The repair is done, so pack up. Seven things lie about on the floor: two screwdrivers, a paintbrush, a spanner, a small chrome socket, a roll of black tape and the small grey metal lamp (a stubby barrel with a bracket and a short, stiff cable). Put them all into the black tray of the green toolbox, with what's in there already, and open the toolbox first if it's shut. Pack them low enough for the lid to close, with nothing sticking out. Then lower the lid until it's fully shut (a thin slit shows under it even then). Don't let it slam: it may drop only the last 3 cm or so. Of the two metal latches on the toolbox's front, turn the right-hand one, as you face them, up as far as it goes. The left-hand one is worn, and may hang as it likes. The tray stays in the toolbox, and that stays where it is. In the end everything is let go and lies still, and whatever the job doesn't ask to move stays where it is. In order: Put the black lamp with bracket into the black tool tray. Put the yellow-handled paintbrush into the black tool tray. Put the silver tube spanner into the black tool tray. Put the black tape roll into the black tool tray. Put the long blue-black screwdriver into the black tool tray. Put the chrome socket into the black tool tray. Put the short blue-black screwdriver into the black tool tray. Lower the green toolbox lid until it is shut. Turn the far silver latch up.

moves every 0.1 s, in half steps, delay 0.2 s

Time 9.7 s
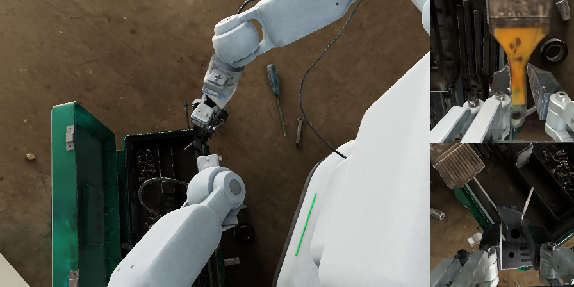C573 R487725315470584454409489539022e587636384 L490730269495600495599505511018e456602209

R475520460500462500490 L474518448498502501490e498470484
R476520464502462499490 L477520449e497464497
R479524472503462501490 L476526453499504503490
R479524473503466501490 L484532461
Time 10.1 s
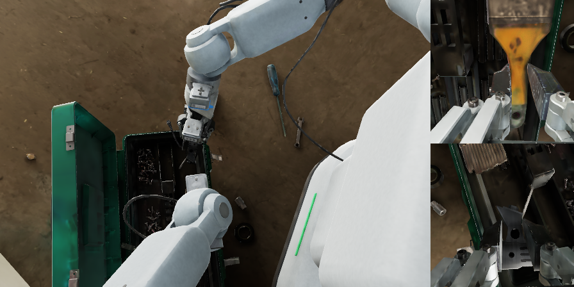C573 R483729307484584449401488512022e573641380 L484734260494600495599506509018e456597206

R488520485502480499490 L491524476e498484522
R493522494500488500490 L498518484e497478537
R497528499500490500490 L490512491
R499528496502492499490 L491514488
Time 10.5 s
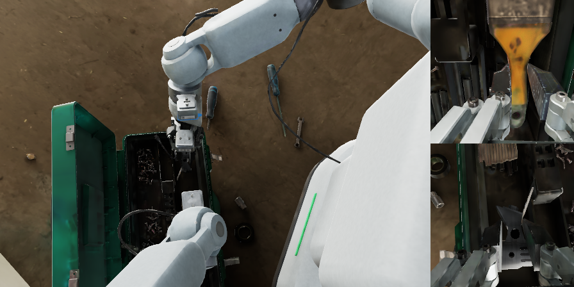C573 R481732304491585447401487495022e562643377 L482739254494600495599507508018e456594208

R498522494502494499490 L495512493e500490523
R499518496500494500490 L502510493e498486530
R499516496499494498490 L496508495
R499516496499494498490 L495508493
